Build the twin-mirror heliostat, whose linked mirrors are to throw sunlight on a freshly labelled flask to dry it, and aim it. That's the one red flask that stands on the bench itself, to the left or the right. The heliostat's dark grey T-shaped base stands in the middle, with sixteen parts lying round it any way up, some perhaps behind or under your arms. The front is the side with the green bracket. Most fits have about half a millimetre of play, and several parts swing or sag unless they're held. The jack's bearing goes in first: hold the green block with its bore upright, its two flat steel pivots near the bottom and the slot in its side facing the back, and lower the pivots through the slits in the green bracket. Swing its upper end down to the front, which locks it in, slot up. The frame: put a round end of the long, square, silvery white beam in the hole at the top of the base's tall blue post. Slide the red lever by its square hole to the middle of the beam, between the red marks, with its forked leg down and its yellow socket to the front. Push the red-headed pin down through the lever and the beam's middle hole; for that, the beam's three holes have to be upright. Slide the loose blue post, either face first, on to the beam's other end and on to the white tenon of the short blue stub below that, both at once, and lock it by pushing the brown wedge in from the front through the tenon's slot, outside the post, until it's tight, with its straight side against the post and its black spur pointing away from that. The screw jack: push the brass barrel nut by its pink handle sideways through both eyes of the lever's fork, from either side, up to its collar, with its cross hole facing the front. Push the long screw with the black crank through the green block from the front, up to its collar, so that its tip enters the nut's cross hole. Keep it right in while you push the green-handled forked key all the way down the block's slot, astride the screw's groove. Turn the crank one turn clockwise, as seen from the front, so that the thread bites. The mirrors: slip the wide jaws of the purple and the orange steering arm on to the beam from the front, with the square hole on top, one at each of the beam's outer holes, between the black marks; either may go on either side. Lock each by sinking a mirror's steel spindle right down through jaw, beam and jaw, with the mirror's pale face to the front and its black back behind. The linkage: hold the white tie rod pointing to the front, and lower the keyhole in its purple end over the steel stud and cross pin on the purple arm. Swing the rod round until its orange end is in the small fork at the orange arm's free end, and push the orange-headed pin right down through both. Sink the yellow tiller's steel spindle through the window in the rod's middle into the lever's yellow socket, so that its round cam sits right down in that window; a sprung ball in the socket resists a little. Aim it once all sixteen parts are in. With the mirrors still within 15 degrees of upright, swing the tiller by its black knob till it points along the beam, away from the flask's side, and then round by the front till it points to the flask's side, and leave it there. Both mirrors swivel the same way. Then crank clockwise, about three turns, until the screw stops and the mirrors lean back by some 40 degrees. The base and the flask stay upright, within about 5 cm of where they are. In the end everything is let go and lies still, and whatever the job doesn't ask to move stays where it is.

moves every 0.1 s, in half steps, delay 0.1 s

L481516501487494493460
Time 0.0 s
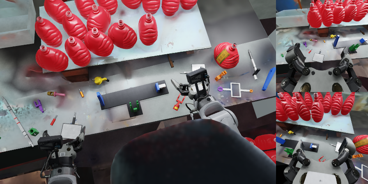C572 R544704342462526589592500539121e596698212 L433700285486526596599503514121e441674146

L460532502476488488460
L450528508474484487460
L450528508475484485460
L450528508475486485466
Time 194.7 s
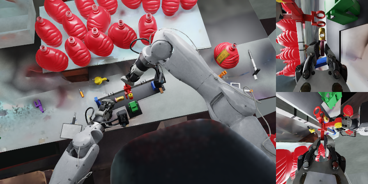C572 R484719336444579474481457412010e571664292 L469742321532545584517584449013e422688198

hold
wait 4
L505498503503500503490
L510496509507500504490
L511498505506500502490
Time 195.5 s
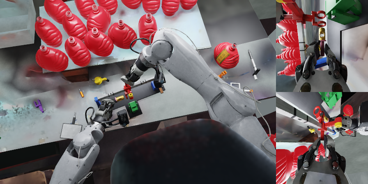C572 R484719336444579474481457412010e571664292 L470741322531543585516586451013e422688198

L510502503
L512504503
L512502503
L512500503
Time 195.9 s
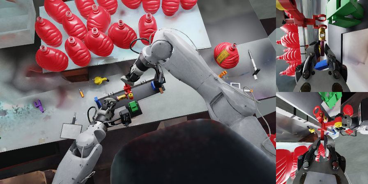C572 R484719336444578474481457412010e571664292 L472741323531542585515586452013e424689199

L514500502
L514500502
L514498504
L513500506
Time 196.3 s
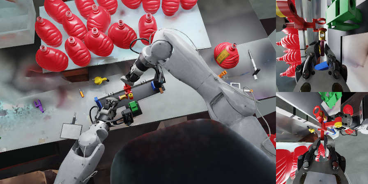C572 R484719335444578474481457412010e571664292 L474741323531542585515586452013e425690200

L512500503
L512500503
L513500506
L514500504
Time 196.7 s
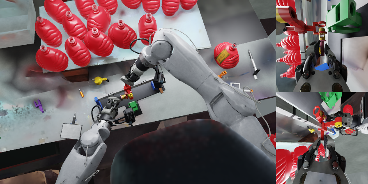C572 R484719335444578474481457412010e571664292 L476741324531542585515586452013e426690201

L514500504
L514500504
L512500503
L512498503
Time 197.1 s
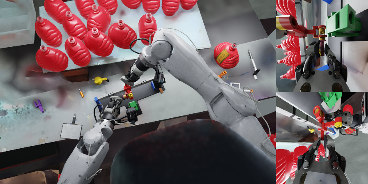C572 R484719335444578474481457412010e571664292 L478741325531542585515586452013e427691202

L515498504
L514498504
L508498502
L504500501
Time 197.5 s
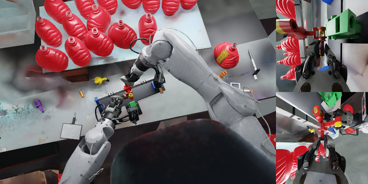C572 R484719335444578474481457412010e571664292 L479741326530542585515586452013e428691203

L504500501
L504500501
L504498499
L504498499
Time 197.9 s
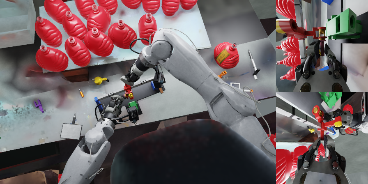C572 R484719335444578474481457412010e571664292 L479741326531542585515586452013e428691203

L504498499
L504498499
L504500499
L504500499
L504498499
L502500499504500499490
L498502499507500496490
L498502499505500497490
L496502499
L494502500
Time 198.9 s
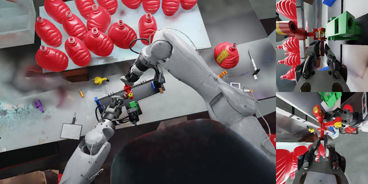C572 R483719335444578473482457412010e571664292 L480741326532539586516588455013e429691202

L494502500
L494502500
L494502500
L496502501
L496502501
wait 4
L504498499
L508496500
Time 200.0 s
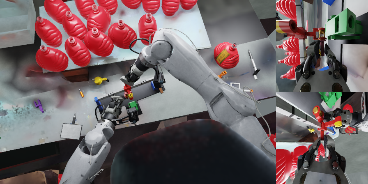C572 R483719335444578474482457412010e571664292 L479741326531539587516588455013e429691202

L514496502501502498490
L516496502
L508498502
L499502502500500500490
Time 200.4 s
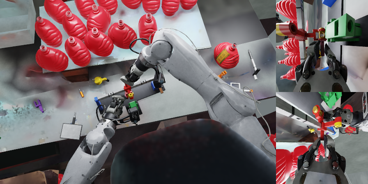C572 R484719335444578474482457412010e571664292 L480741326531539587517588455013e429692203

hold
hold
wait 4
L502500501500500500514
L502500501500500500513
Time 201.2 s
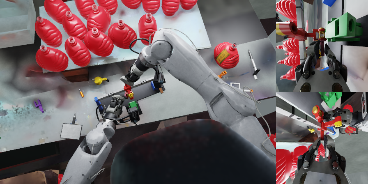C572 R484719335444578474482457412010e571664292 L480741326531539587517588455013e429692203

L502500499500500500511
hold
hold
hold
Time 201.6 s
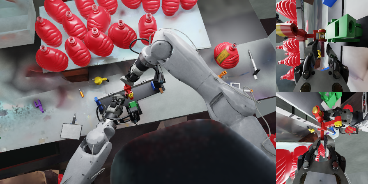C572 R484719335444578474482457412010e571664292 L481741326531539587517588455024e429691202

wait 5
L492488477
L483478454
L486460434
L497442427
L511422426
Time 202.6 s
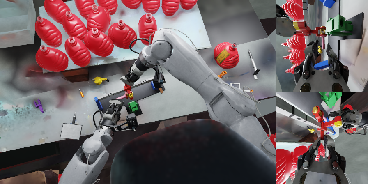C572 R484719335444578474482457412010e571664292 L479735317531539587516588455024e424689194

L517414426
L513444458
L506484487
L496502499
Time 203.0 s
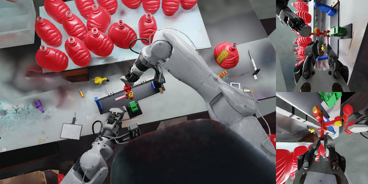C572 R484719335444578474482457412010e571664292 L481722306532538587517588455024e419685185

hold
hold
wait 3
R501498496515500506490
R504496493528500512490
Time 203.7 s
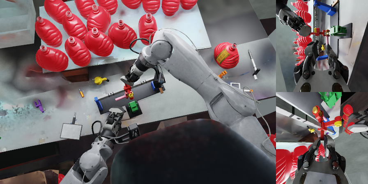C572 R483718335443578475482459411010e572665292 L481722306531538587517588455024e419685185

R508498486534500513490
R508500486534500513490e562548462
R507502489519498507490e532534473
R504502493
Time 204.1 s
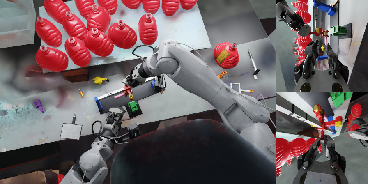C572 R484718334437577492485478404010e584672288 L481722306531539587517588455024e419685185

hold
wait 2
R500500500500500500519
R500500500500500500519
R500500500500500500515
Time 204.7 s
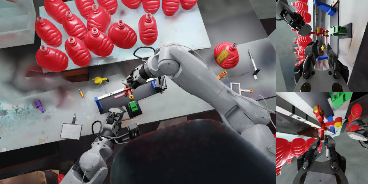C572 R484718333436577493485478404019e585673287 L481722306531539587517588455024e419685185

hold
hold
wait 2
R512486501
R524470502
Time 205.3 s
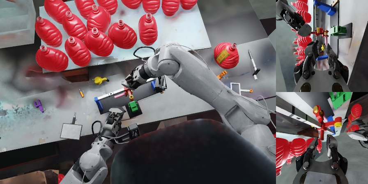C572 R485717333436577492485478404028e585673287 L481722306531539587517588455024e419685185

R533460507
R533458509
R520472509
R507488506
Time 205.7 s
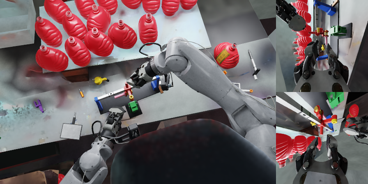C572 R490711334436577492485478404028e589671287 L481722306531539587517588455024e419685185

Re497506495
hold
hold
hold
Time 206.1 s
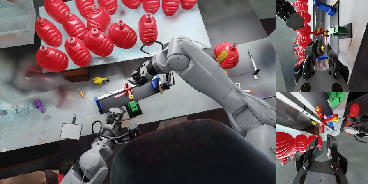C572 R491710334436577493485478404028e590672286 L481722306531539587517588455024e419685185

hold
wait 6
R530498506501508498505 L500480500
R559496511499516496505 L500458500
R559498513499514496500 L501458502
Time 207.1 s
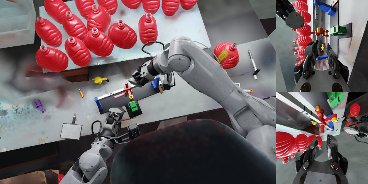C572 R494709334436577495482478404030e592672286 L481720305531539586517587454024e419684185

R559498511499512496500 L501456502
R567498512497516495500 L499450502
R580498517498520493500 L501438504
R555500510499514496500 L499456502
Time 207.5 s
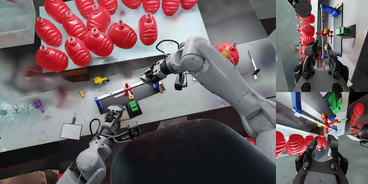C572 R506709337439579500471478407032e601671283 L481712305531539586517587454024e417684185

R555502510499512496500 L501478502
R565504511499516496500 L499496502
R581504515500520494500e545500472
R554504508499512496500e526502480
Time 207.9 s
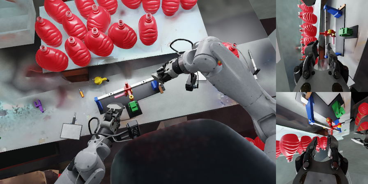C572 R518708339441581506461479410032e609670279 L481708306531539587517588455024e417683185

R553508510497512495500
R565510511497516495500
R579510515498520493500
R556508508499514496500
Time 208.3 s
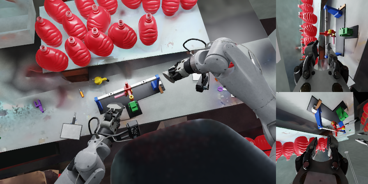C572 R530710341445583511452479415032e615669275 L481708306531539587517588455024e417683185

R553508510499512496500
R563512511499516496500
R577516514500520494500e530496471
R556512508499512496500e518502478
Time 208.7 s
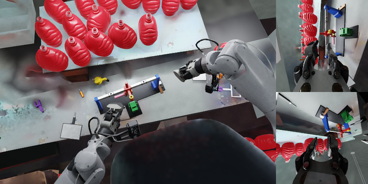C572 R541711343449584516443480420032e621667271 L481708306531539587517588455024e417683185

R552514507497512495500
R565516511497516495500
R579518515498520493500
R557514511500514494500
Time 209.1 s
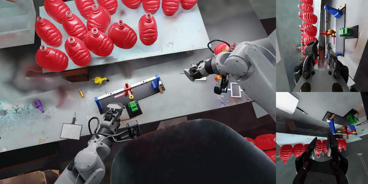C572 R553714345453586519435481426032e626666267 L481708306531539587517588455024e417683185

R554514508499514496500e511502480
R565516511499516496500e514502477
R576520512497518495500
R556514508497514495500
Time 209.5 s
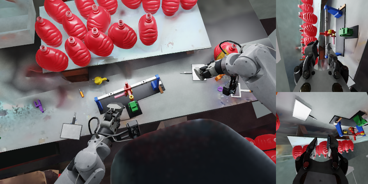C572 R565717347458588523428483433032e629665263 L481707306531539587517588455024e417683185

R556512508499514496500
R563514511499516496500
R579518513498520493500e509504482
R556512508497514495500e499512487
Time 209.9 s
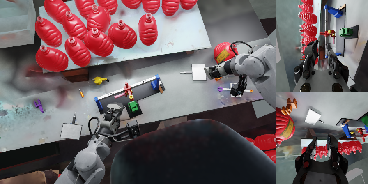C572 R577719349463589527421485441032e632663260 L481707306531539587517588455024e417683185

R550514507499512498500
R560516510499514496500
R577518512498518493500
R555512510499514496500e500506492
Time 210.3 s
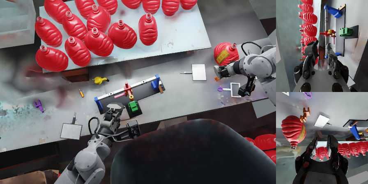C572 R588722351468590529415486449032e633664258 L481707306531539587517588455024e417683185

R556512508499514496500e498512491
R560516510499516496500
R574520511498518493500
R552512507499512496500
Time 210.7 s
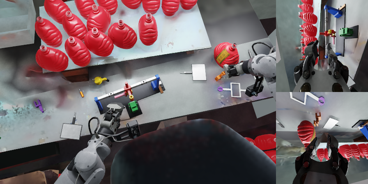C572 R600725353475592531410489458032e633664256 L481707306531539587517588455024e417683185

R556510508499514496500
R567514512497516495500
R579516513498520493500e494510500
R551508511499514496500e494510500
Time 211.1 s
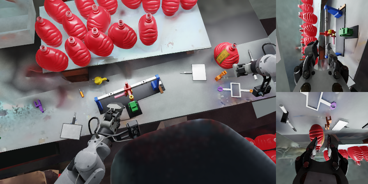C572 R612728355481593532406492468032e634664256 L481707306531539587517588455024e417683185

R545510510501512498500
R561514510499514496500
R576516512499518496500
R549508511499512498500
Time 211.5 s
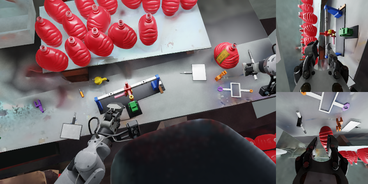C572 R623730357487593533403495477032e633665257 L481707306531539587517588455024e417683185

R547514510499512496500
R557522513499514496500
R565526511499516496500
R543518509499512498500
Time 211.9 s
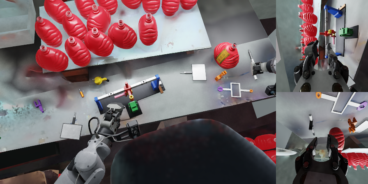C572 R635734358493594533401498486032e631665259 L481707306531539587517588455024e417683185

R530522506501508498500
R521528506501506498500
R520530501499506498500
R515524504
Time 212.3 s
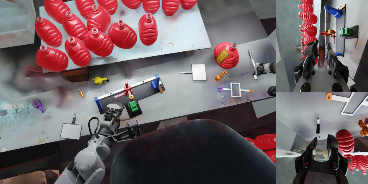C572 R641739359497594533400499492032e629666261 L481707306531539587517588455024e417683185

R513518506500504500500
R511514505
R507512504
R508512502500502500500
